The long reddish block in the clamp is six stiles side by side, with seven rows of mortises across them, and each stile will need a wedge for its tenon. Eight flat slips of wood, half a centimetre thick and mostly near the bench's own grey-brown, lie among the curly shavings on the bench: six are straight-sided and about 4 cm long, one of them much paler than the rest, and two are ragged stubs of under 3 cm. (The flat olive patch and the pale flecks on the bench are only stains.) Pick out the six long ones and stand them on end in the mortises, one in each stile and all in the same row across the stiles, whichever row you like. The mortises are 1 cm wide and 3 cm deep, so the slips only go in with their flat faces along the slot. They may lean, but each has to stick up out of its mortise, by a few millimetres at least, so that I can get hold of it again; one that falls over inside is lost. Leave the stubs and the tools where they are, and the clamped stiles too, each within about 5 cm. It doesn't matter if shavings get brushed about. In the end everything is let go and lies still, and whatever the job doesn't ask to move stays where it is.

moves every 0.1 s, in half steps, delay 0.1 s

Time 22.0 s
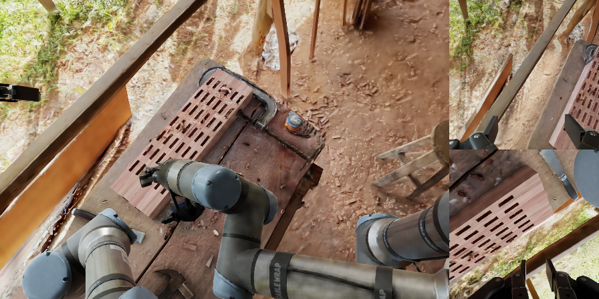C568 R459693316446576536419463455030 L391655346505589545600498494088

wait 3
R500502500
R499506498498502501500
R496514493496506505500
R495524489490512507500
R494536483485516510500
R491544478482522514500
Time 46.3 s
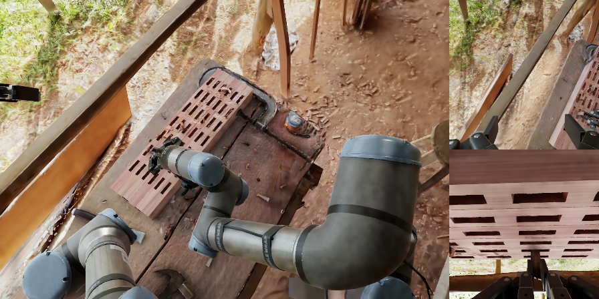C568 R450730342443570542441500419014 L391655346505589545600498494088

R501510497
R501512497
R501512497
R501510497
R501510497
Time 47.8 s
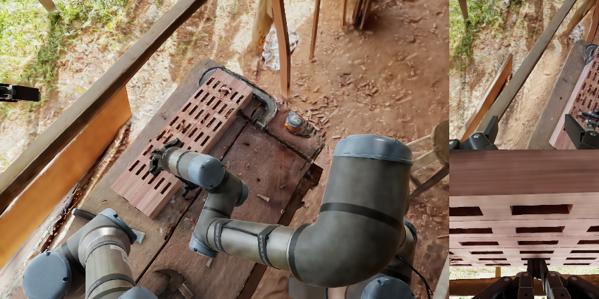C568 R450734342443571542441500419014 L391655346505589545600498494088

hold
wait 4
R500500500500500500517
R500498500500500500517
R500498500500500500517
R500498500500500500517
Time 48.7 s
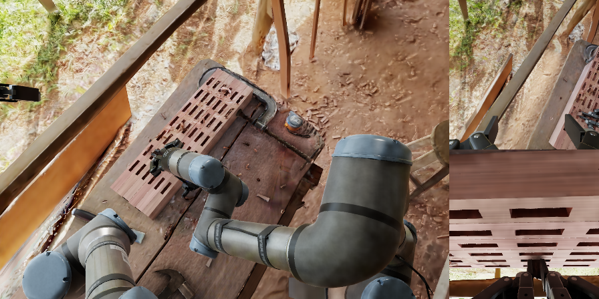C568 R450734342443571542441500419026 L391655346505589545600498494088

R500480500500500500509
R500460500
R510432484487508497500
R519410468475516495500
R532400448464524491500
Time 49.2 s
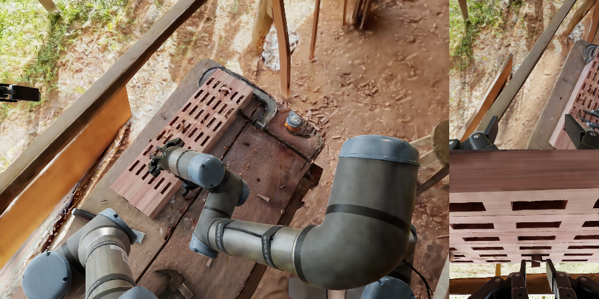C568 R451729341444572541440498420031 L391655346505589545600498494088

R541398432456530489500
R548400419452532489500
R553402412450534490500
R543424431462526492500
R530448453475518495500
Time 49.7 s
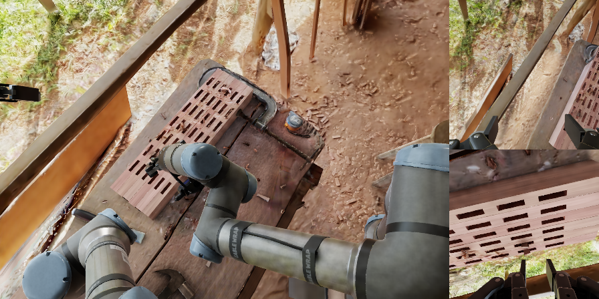C568 R457714330454583530428484433031 L391655346505589545600498494088

R518468473485510497500
R507482487493506499500
R502490495
R499494498
R499496498
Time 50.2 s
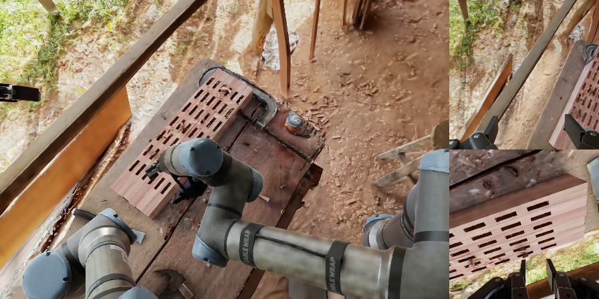C568 R459711326456586527424481437031 L391655346505589545600498494088

hold
hold
hold
hold
hold
hold
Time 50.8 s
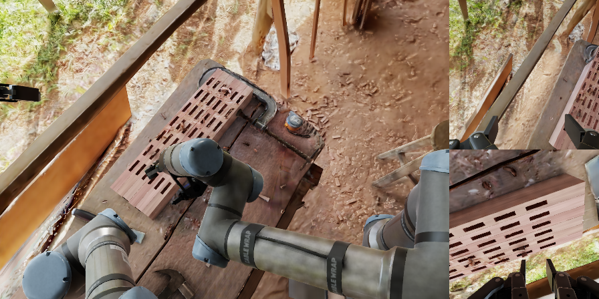C568 R459710326456586527424480437031 L391655346505589545600498494088

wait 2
R503510496496500497500
R508530480486506498500
R518560457470512499500
R530592428453522500500
R547620399435532500500
R564640370418542497500
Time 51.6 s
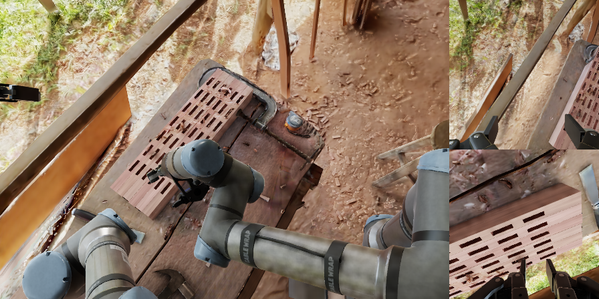C568 R462720318458589515420471447031 L391655346505589545600498494088

R580650344404552493500
R594648325392560486500
R608636312385566478500
R617618307382570471500
R619594308383572466500
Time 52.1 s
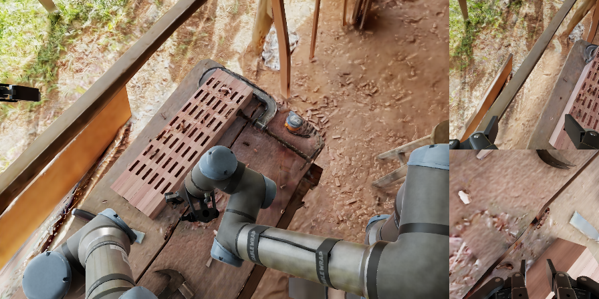C568 R474741295462590480409460489031 L391655346505589545600498494088

R618570318389570460500
R609546336398564458500
R596526358409556459500
R579512387425546464500
R559504418445534472500
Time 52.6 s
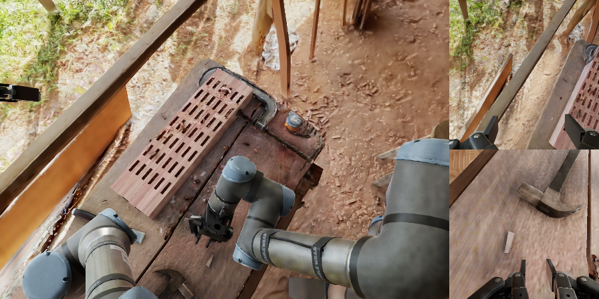C568 R491750270467577446408486536031 L391655346505589545600498494088

R538500447463522481500
R521500471478514489500
R511500486488506495500
R505500493495504498500
hold
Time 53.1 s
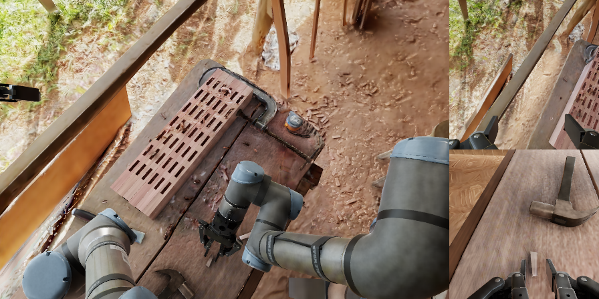C568 R495750263467571438411499546031 L391655346505589545600498494088

hold
hold
hold
hold
hold
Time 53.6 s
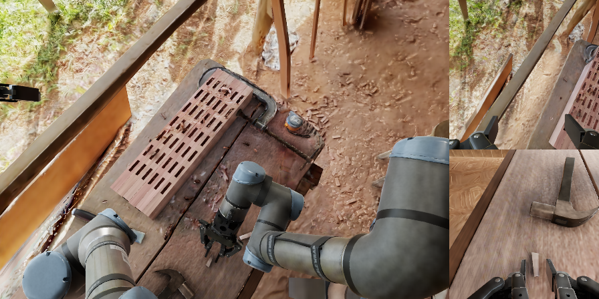C568 R496750263467571437411499546031 L391655346505589545600498494088

R498502501
R498504501
R497506499
R497508499
R497508499500502500500
R499508498
R498508496
R500508496
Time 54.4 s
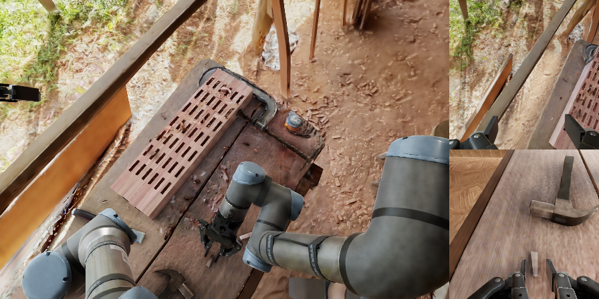C568 R495751263466571438412499547031 L391655346505589545600498494088

R500508496
R500508496
R498508496500502500500
R498506496
R499506498
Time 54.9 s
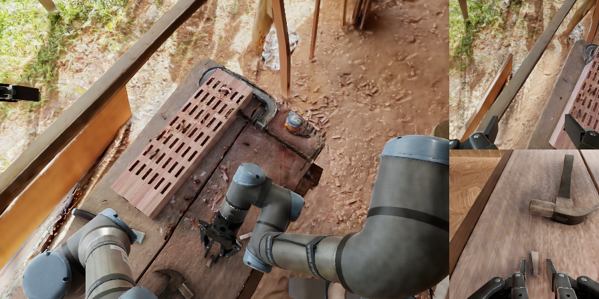C568 R495752262466570438412499548031 L391655346505589545600498494088

R499506498
R499506498
R501504497
R501504497
hold
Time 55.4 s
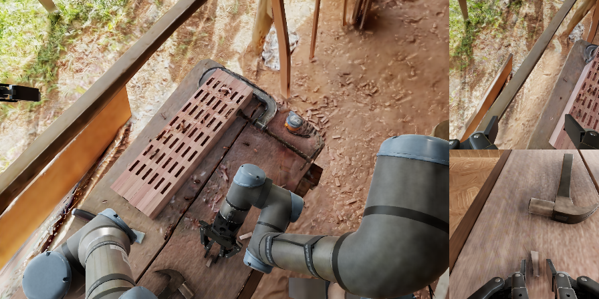C568 R495753262465570438412499548031 L391655346505589545600498494088

hold
hold
hold
hold
R500500500500500500469
R501500502500500500469
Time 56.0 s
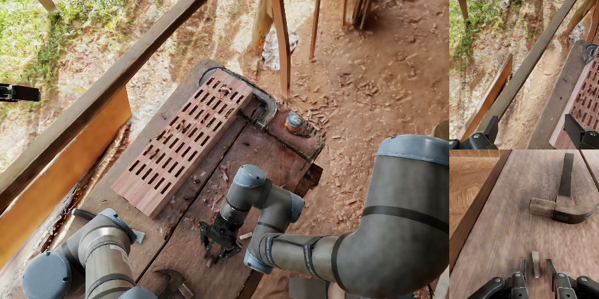C568 R495753262466571438412499548031 L391655346505589545600498494088

R499500503500500500469
R499500503
R501500502500500500483
R498498501500500500493
R498498501500500500493
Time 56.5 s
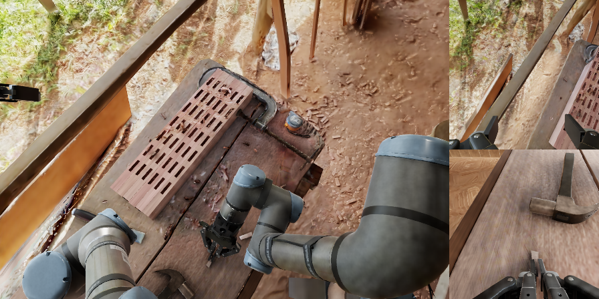C568 R495753262466571438412499548007 L391655346505589545600498494088

R498498501500500500493
hold
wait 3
R500480500
R500460500
R496436509514492502493
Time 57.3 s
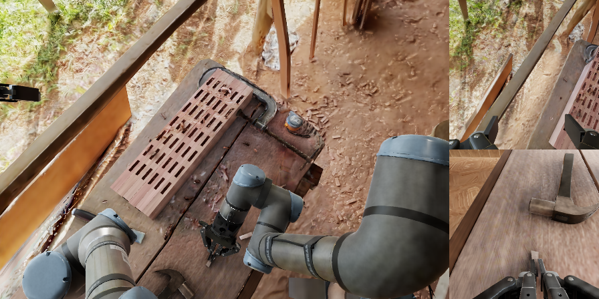C568 R495751262466571438412499548007 L391655346505589545600498494088

R489418519528482506493
R482410534540474508493
R475406544548468511493
R470406556551464512493
R467408562553462511493
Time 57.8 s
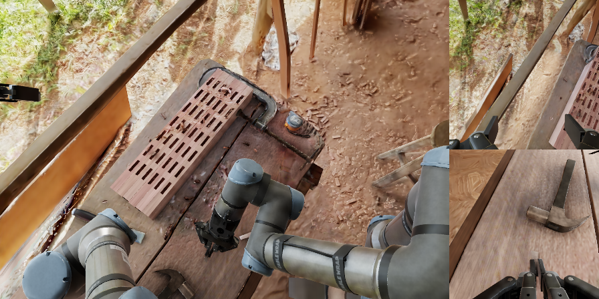C568 R492738268470581449407487535007 L391655346505589545600498494088

R465410568556462512493
R461410569556462512493
R461412572556462512493
R459414573556462512493
R458416576556462512493
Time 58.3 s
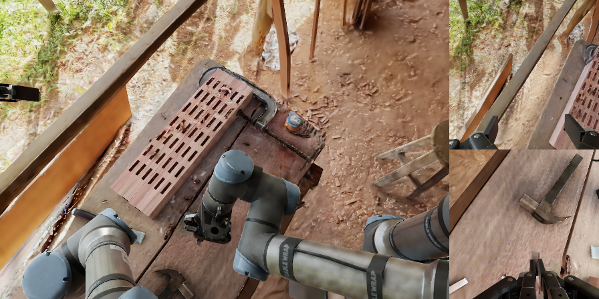C568 R487726278472590467404475513007 L391655346505589545600498494088

R458416576556462512493
R456416577556462512493
R456418577556462512493
R467438558543472509493
R477458539528480506493
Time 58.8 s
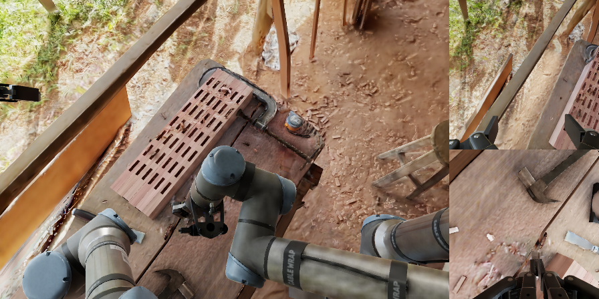C568 R480713290470595489406469484007 L391655346505589545600498494088

R486476521515488503493
R494488510507494501493
R496494505
hold
hold
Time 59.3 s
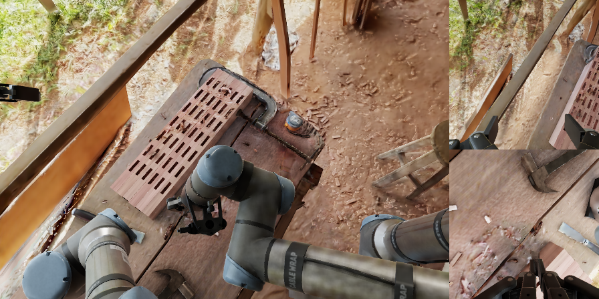C568 R479711292470595493407469479007 L391655346505589545600498494088

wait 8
R497504504503498501493
R484510517509492504493
R466520538519484511493
R444532562531474516493
R428542587542466521493
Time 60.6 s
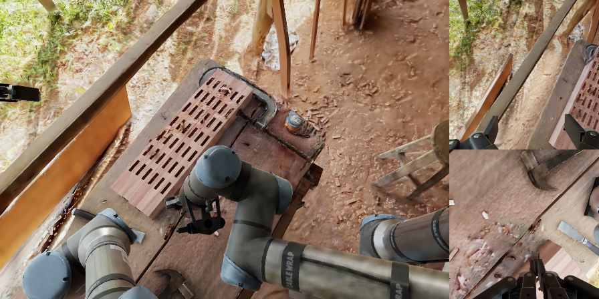C568 R476712295468595496409468474007 L391655346505589545600498494088

R415550609552458523493
R408554626562454524493
R409556637568450523493
R415556641574450521493
R427554641576454517493
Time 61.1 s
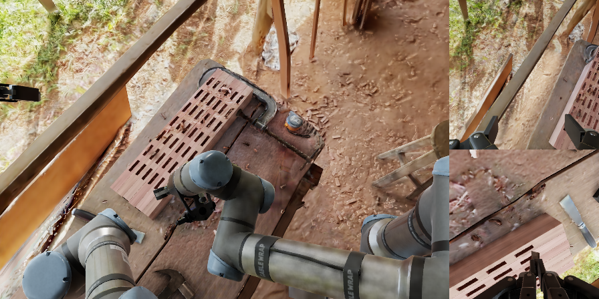C568 R462720312455588514423469444007 L391655346505589545600498494088

R441550634577458514493
R456544624573464510493
R470536608566470506493
R481528589555476503493
R489520566541484501493
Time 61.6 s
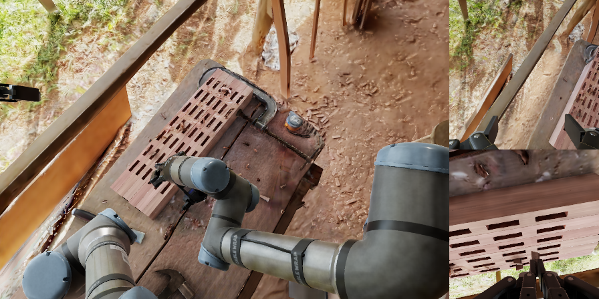C568 R454727332444574536439492421007 L391655346505589545600498494088

R495514543528490501493
R499508525516496501493
R501504515509498500493
R502502508
R503502505
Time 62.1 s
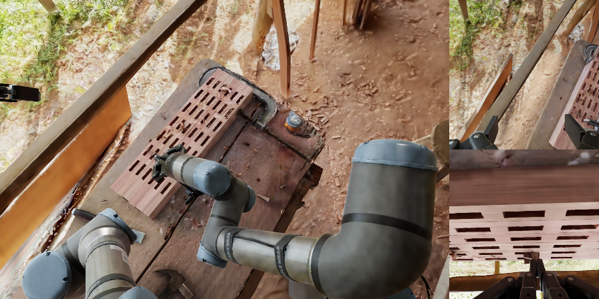C568 R453728335442571541441499419007 L391655346505589545600498494088

R502500504
R502500504
hold
hold
hold
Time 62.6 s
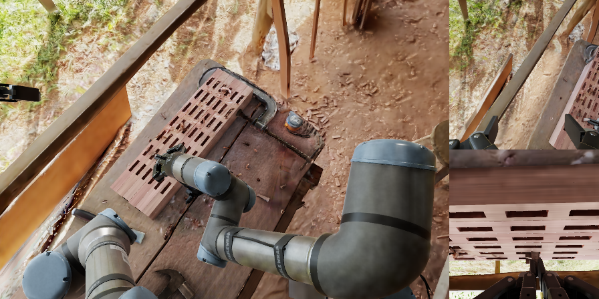C568 R453728336443571541441500419007 L391655346505589545600498494088

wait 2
R502504499
R502508499
R502508499
R500510500
R500508500
R500508500
R499508498
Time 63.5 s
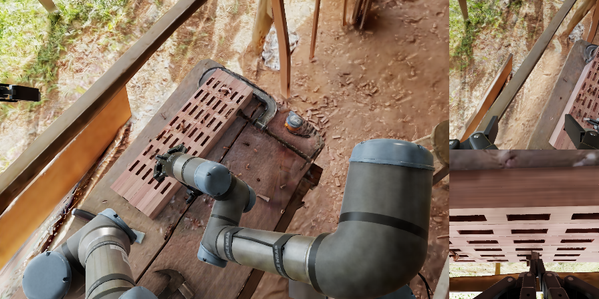C568 R454729336443571541441500419007 L391655346505589545600498494088

R499508498
R499510498
R499510498
R499510498
R499508498
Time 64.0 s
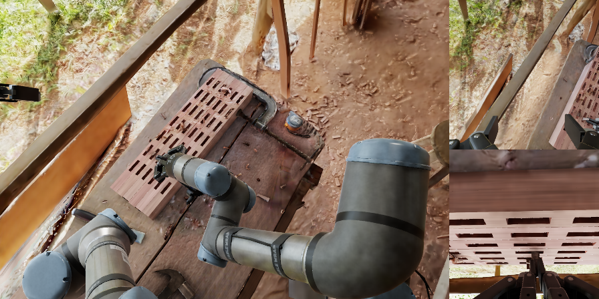C568 R454731336443571541441500419007 L391655346505589545600498494088

R499508498
R499508498
R499508498
R499508498
R499508498
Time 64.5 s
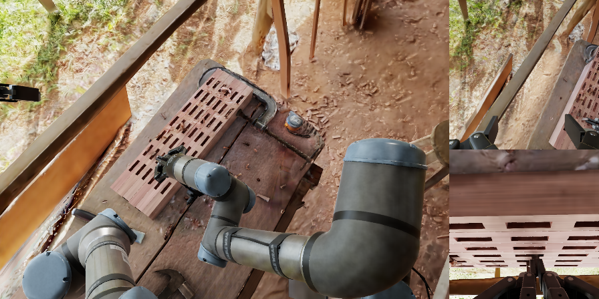C568 R454732336443571541441500419007 L391655346505589545600498494088

R499508498
R499508498
R499508498
R499508498
R499506498
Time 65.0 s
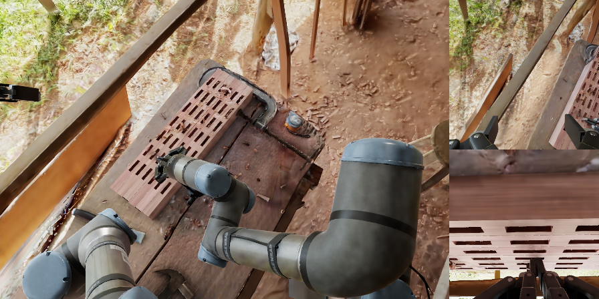C568 R454733336443571541441500419007 L391655346505589545600498494088

hold
hold
hold
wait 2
R499498498500500500523
R499498498500500500523
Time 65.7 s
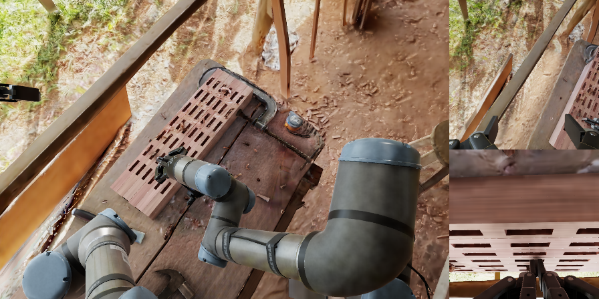C568 R454734336443571541441500419007 L391655346505589545600498494088

R500498500500500500523
R500498500500500500523
R500478500500500500512
R500458500
R514426488499496494500
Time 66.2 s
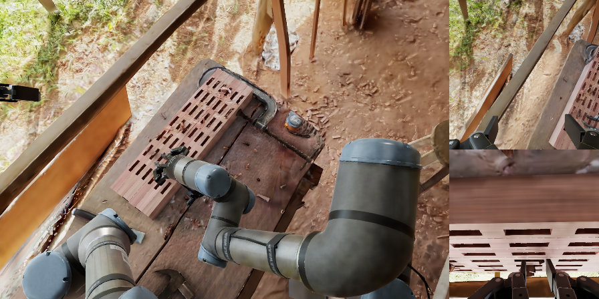C568 R454733336443571541441500419030 L391655346505589545600498494088

R528398476497494486500
R546382458498490479500
R562376446496488475500
R576378434497486472500
R586382427496486471500
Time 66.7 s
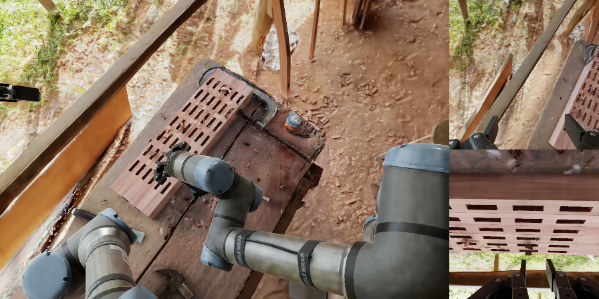C568 R460717331448576538445504417030 L391655346505589545600498494088

R592386421496486471500
R596388419496486471500
R597390418495484469500
R599392417495484469500
R573418437497488477500
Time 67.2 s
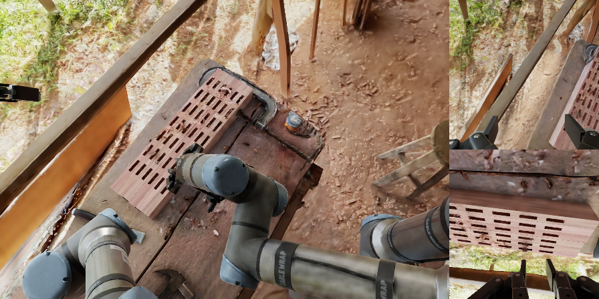C568 R473700319458585532452510413030 L391655346505589545600498494088

R550442458499492485500
R528466476500496491500
R514482488
R506490495
R502494499
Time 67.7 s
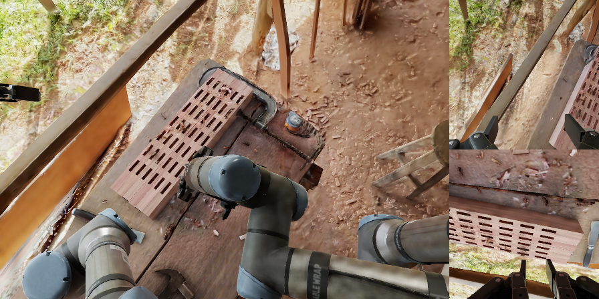C568 R480694313463588530456512411030 L391655346505589545600498494088

R500496500
hold
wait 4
R500514496498498496500
R505550479497492481500
R514602457495480460500
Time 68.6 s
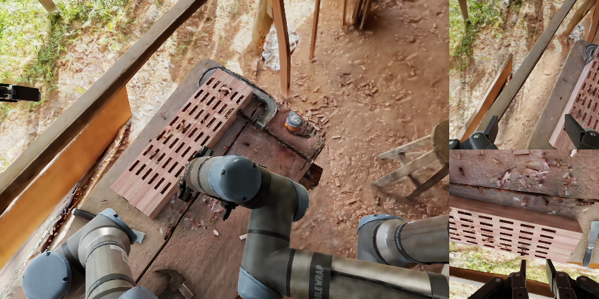C568 R480694313464588530457513411030 L391655346505589545600498494088

R532658427492468437500
R557704401488456412500
R588730383485448393500
R578682403488456412500
R605678399486452404500
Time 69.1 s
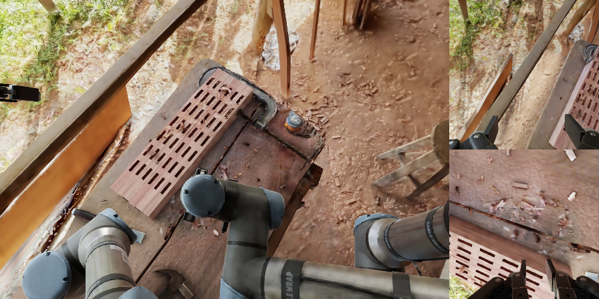C568 R487721300496598522482521404030 L391655346505589545600498494088

R628664398484450396500
R653656396483446385500
R667636400482444381500
R663604414483448388500
R642572431486458404500
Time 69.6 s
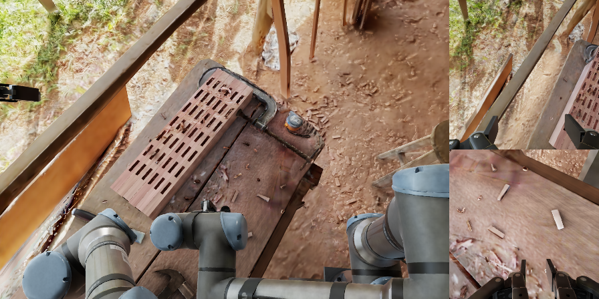C568 R507744285544588519518513402030 L391655346505589545600498494088

R610542452489468427500
R572522470493480452500
R543510482496488471500
R522504491497494486500
R511502495498498492500
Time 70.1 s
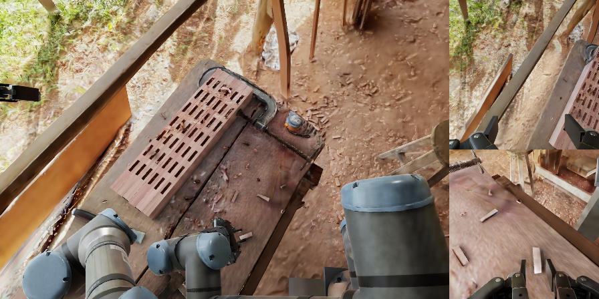C568 R520749280566572523533501406030 L391655346505589545600498494088

R505500497
R504500498
hold
hold
hold
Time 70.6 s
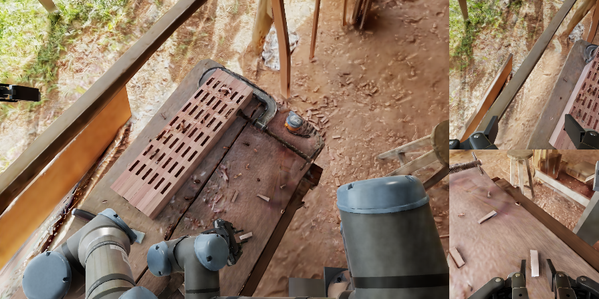C568 R521750279567571523533499406030 L391655346505589545600498494088

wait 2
R501504502
R501506502
R503508501
R504508503
R505508502
R506508504
R506508504
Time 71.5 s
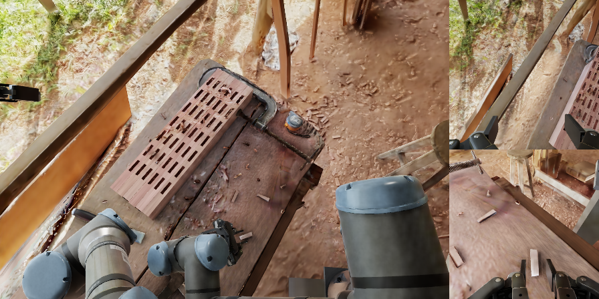C568 R521750279567571523533499406030 L391655346505589545600498494088

R506510504
R506510504
R505510504
R505508504
R504508503
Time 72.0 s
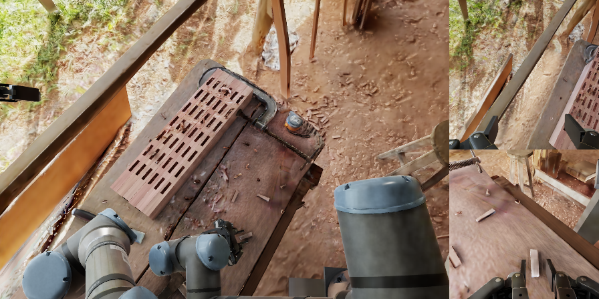C568 R521752279567571523533499406030 L391655346505589545600498494088

R504506503
R504506503
R504506503
R504506503
R503504501
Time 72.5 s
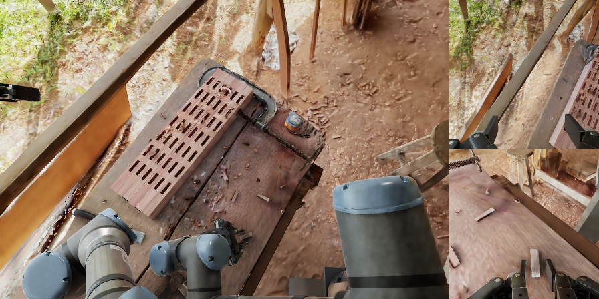C568 R522753279567571523533499406030 L391655346505589545600498494088

R503504501
hold
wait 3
R501500502500500500470
R501498502500500500470
R500498500500500500470
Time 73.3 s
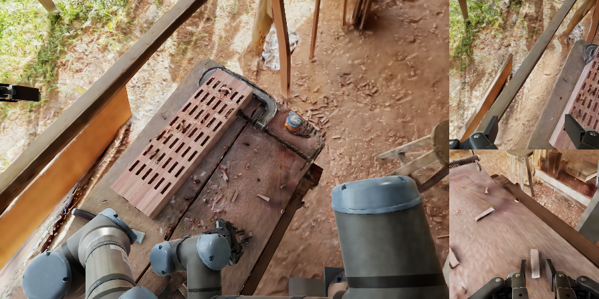C568 R522753280567571523533499406030 L391655346505589545600498494088

hold
R500498500500500500484
R500498500500500500490
R498500501500500500490
R498500501500500500490
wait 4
R500480500
R500460500
R494442505501506515490
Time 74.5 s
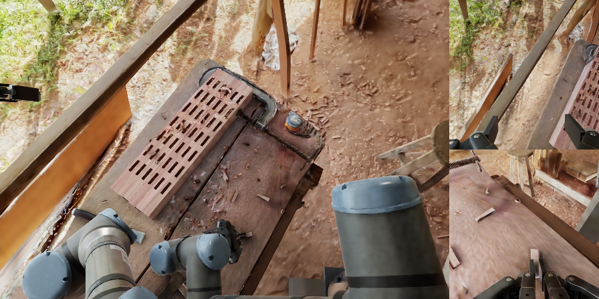C568 R522752280567570523533499406010 L391655346505589545600498494088

R486428512505514531490
R474426520508520546490
R467426528508526554490
R459430534508528559490
R455432539509530561490
